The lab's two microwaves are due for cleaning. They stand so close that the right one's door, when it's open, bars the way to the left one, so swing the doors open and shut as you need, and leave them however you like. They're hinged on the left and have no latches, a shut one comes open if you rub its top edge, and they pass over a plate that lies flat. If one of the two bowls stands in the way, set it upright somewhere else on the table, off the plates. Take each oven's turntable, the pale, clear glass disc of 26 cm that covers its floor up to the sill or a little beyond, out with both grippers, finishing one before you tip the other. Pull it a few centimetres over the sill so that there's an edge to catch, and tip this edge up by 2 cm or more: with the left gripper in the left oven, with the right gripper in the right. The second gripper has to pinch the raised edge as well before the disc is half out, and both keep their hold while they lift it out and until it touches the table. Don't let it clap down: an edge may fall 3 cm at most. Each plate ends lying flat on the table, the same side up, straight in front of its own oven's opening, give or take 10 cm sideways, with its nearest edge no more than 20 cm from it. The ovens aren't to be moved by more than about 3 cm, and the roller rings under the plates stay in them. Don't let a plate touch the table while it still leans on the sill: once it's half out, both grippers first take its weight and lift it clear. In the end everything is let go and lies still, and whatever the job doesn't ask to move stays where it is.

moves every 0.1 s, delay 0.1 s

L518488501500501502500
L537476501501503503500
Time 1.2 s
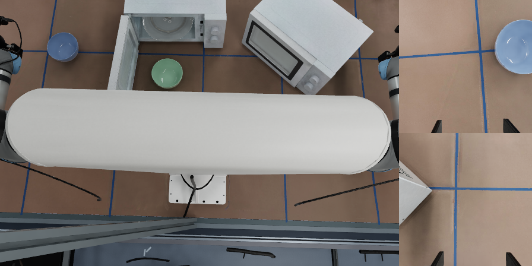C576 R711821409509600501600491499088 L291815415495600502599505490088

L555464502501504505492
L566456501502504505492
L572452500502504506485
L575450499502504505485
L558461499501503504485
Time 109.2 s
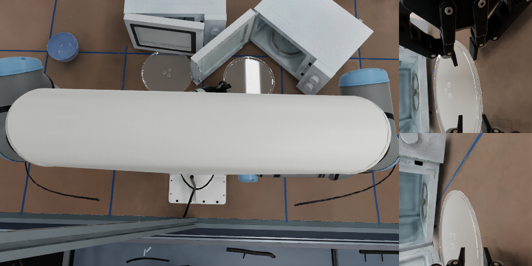C576 R552855379535556575477583449030 L532855395568558546452582468031

R491499481494500503500 L484501489496500505500
R491499481494500503500 L483501489496500505500
R491500481494500503500 L483501489496500506500
R493484486496500502500 L487486492497500504500
R494469490497500502500 L491471495498500503500
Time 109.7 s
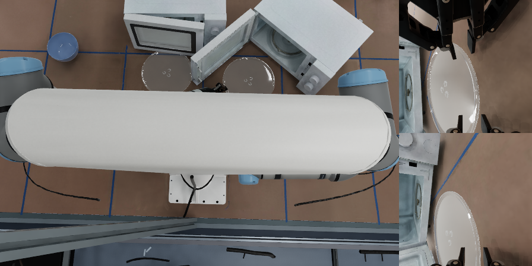C576 R550855374534561572474579445030 L528855392564563543448578465031

R496455494 L494457497
R497446497 L496447500
R498456498 L497457502
R499468499 L498469503
R499481499 L498483503
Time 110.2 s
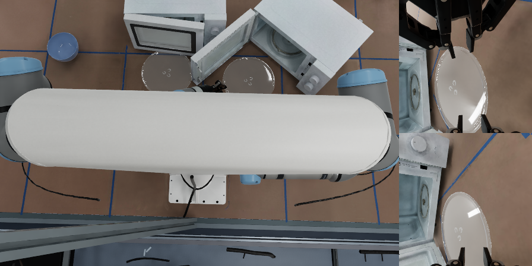C576 R549844373533562571474578443030 L527844391564564542447577464031

R499490499 L498491503
R499495499 L498496503
R499497500 L499498503
R499498500 L499500503
L499500502
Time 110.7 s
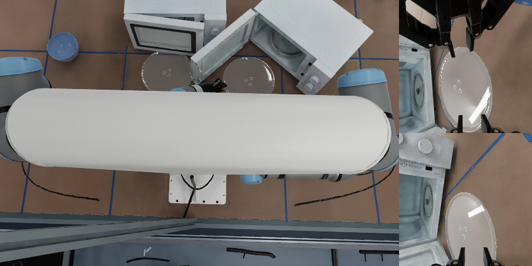C576 R549841373533563571474578443030 L526840391564564542447577464031

hold
hold
hold
hold
hold
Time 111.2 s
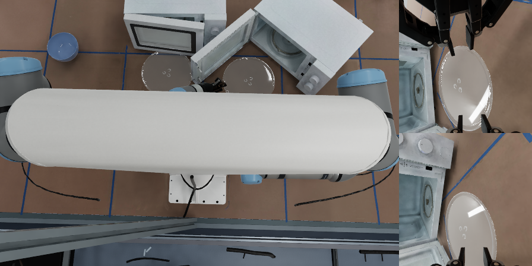C576 R549840373533563571473578443030 L526840391563564543447577464031

hold
hold
hold
hold
hold
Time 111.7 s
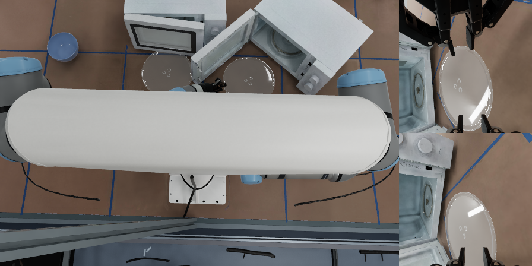C576 R549840373533563571473578443030 L526840391564564543447577464031

hold
hold
hold
hold
hold
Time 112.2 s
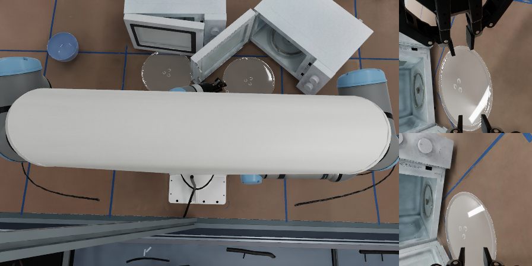C576 R549840373533563571473578443030 L526840391564564543447577464031

done
